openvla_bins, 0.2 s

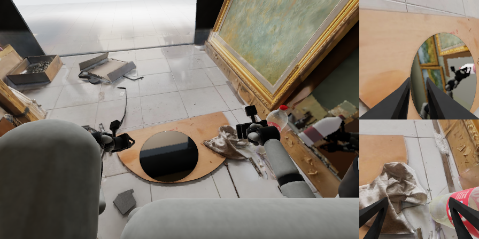R 341 42 800, 13 -6 99, 97 -19 -14, 89. L -247 119 825, 39 11 92, 88 -35 -33, 24. Base. Camera 780, 0 -69 -72

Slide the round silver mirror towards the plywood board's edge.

128 128 128 128 128 128 253 142 125 132 130 132 115 70 128 128 128
